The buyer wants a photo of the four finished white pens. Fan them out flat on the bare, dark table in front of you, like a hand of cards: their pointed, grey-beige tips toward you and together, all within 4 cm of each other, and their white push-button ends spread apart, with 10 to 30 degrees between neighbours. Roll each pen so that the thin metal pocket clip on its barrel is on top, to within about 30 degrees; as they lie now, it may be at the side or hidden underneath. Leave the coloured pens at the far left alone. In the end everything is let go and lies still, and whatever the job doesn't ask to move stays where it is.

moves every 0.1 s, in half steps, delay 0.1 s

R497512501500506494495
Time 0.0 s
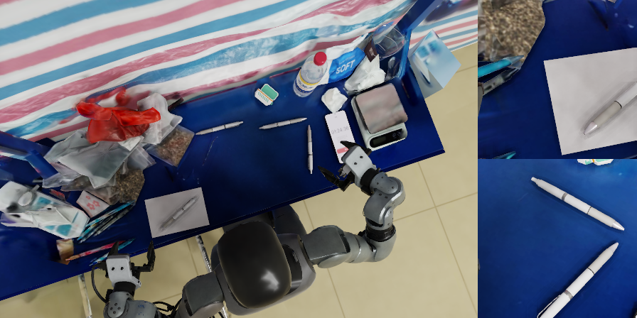C584 R557752280443560557571501570082e583746222 L431752227504559581600493501082e458751169

R494524504500514489495
R492532503500518483495
R494526504501516486495
R494526504501516486495
R494528504500518485495e527458474
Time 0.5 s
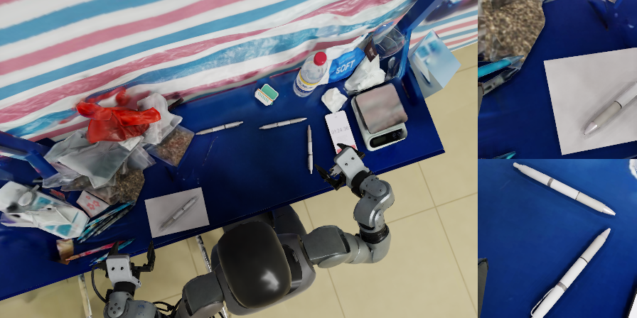C584 R557757282457564564580493560073e583746221 L431752227504559581600493501082e458751169

R480530496496514488495
R480518501500510494495
R484522502499512491495
R489530500497516486495
R486534499495518485495
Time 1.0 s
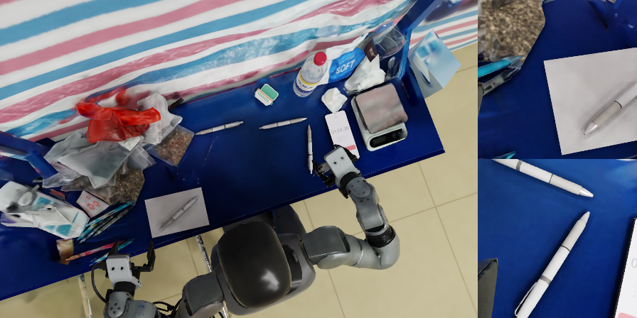C584 R555763282472568567586486550064e586742220 L431752227504559581600493501082e458751169

R489526496496512488495
R492530493493512486495e498504521
R498536495491516484495e511484511
R486536499492518488495
R487528499494514493495
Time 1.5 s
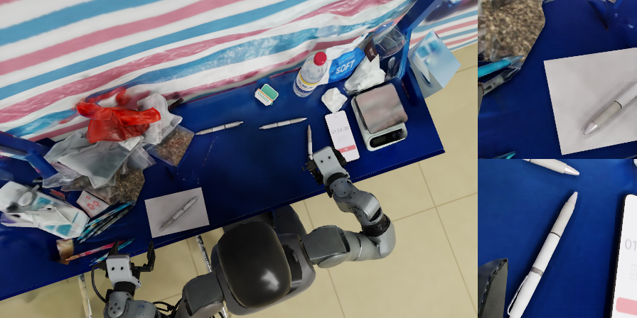C584 R554769283489572569589476539055e585743226 L431752227504559581600493501082e458751169

R488528497492516493495
R490528503496518490495e509480527
R488534502494520489495e506484535
R492528499494516493495
R492526499494516493495
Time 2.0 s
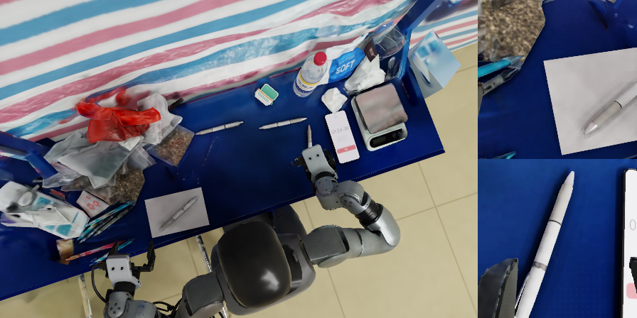C584 R553775284503575566591471529046e586741231 L431752227504559581600493501082e458751169

R494526500494516489500
R491526501494518489500
R494528500493518491500e490500535
R494526498493516491500e493494534
R496522500495514491500
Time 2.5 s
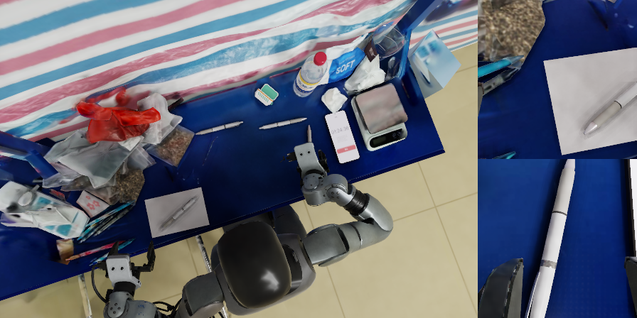C584 R552780284517576562592464519044e583744238 L431752227504559581600493501082e458751169

R494520500494512493500
R496516500496512494500
R496514500496510494500
R496512500498508495500e497484529
R497508501498506495500
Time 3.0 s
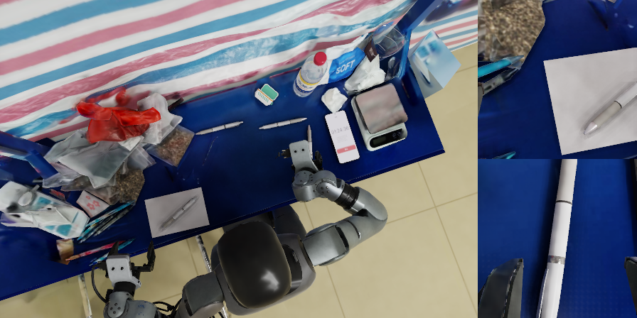C584 R551784284526577558591460512044e580744243 L431752227504559581600493501082e458751169

R496510500497508497500
R494510500496508499500
R496508500499508497500
R496508499498506499500
R496508500498506499500
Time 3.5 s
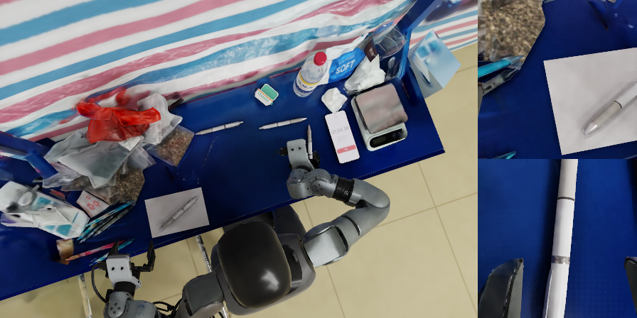C584 R551786284532577555590458508044e580739249 L431752227504559581600493501082e458751169

R497508501497506497500
R496504505499506497500
R497506501497506497500
R498508499497506497500
R499506502499506497500
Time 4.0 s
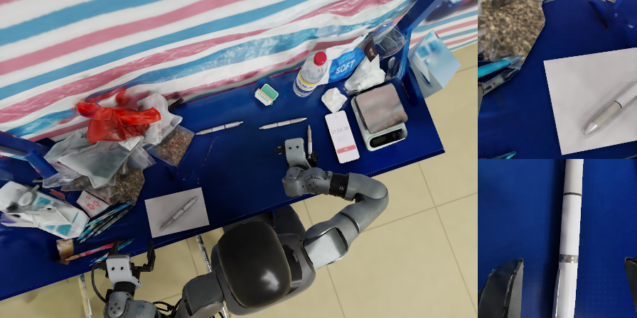C584 R550788285535578552590456505044e578737254 L431752227504559581600493501082e458751169

R500506500499506497500
R497506503499506497500
R496502505
hold
hold
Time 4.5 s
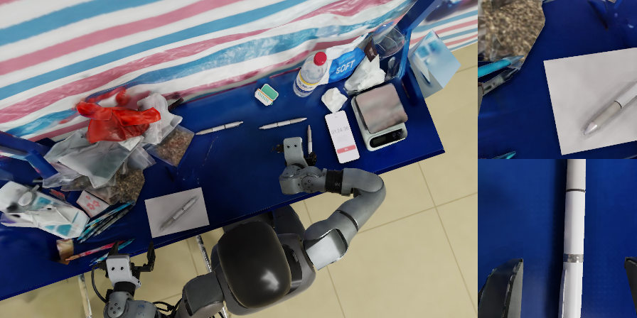C584 R550790284539578549589454503044e576735257 L431752227504559581600493501082e458751169

R496494505
R496494505
R496494505
R496494505
R496494505
R496494505
R497496503
hold
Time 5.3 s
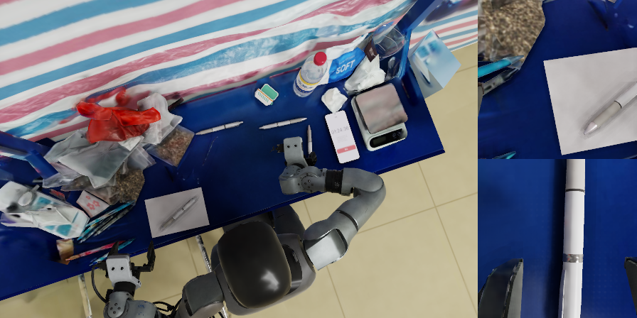C584 R550789285539578550589454502044e576735257 L431752227504559581600493501082e458751169

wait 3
R505504509500500500495
R512510518500502500495
R518514524500504500495
R519516527500504500495
R519516527500502500495
R517514528502502501495
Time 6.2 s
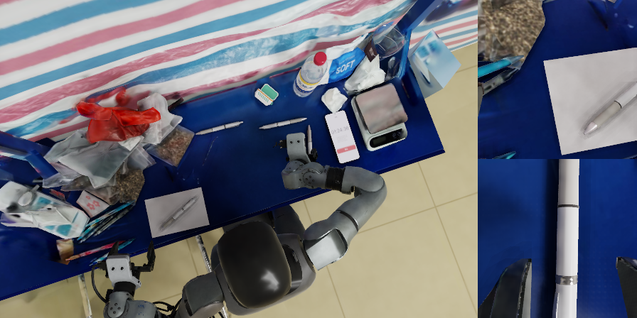C584 R553792288539578548589454501034e576734257 L431752227504559581600493501082e458751169

R513520520503502499495
R507526514
R506524507
R510518502
R513510501e508512486
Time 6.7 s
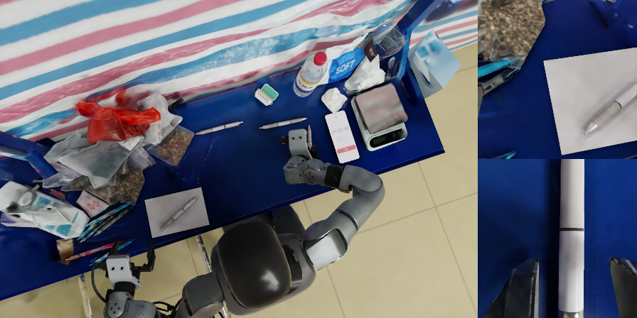C584 R555797291540578548589454500030e576736257 L431752227504559581600493501082e458751169

R513506501e508510484
R517504500
R520504499
R516502498
R510500497
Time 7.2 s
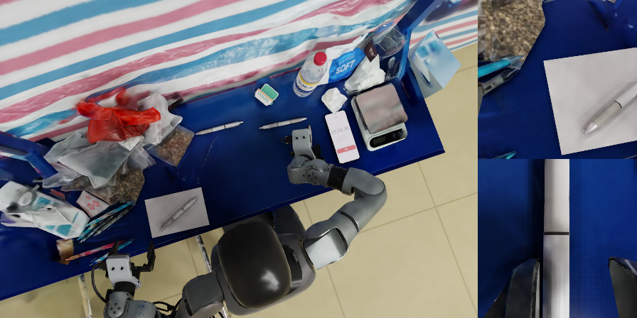C584 R557797291540577549589454500029e578736255 L431752227504559581600493501082e458751169

R508496497
R508494497e509504488
R509492499e510504487
R510490502
R510488506
